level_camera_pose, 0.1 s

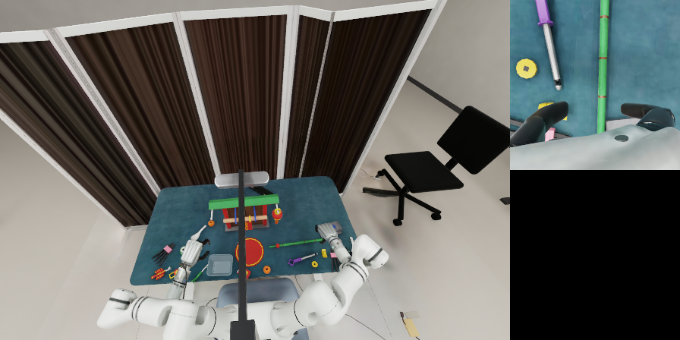R 338 1133 519, -27 96 4, -15 -9 98, 55, tips 0 94 122, -9 138 139, -14 82 80, -29 82 69, -48 84 66. L -270 990 401, 63 67 39, 13 -59 80, 31, tips -4 96 113, 14 121 137, 14 82 76, 29 81 63, 47 85 58. Camera 1255, -3 73 69, 100 4 0
R584783380473596504485491598055t500500500i500500500m500500500r500500500l500500500 L432747350563567539513441580031t500500500i500500500m500500500r500500500l500500500

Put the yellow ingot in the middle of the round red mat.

R587787377474596504489493599062 L432747350563567539513441579037t500501499
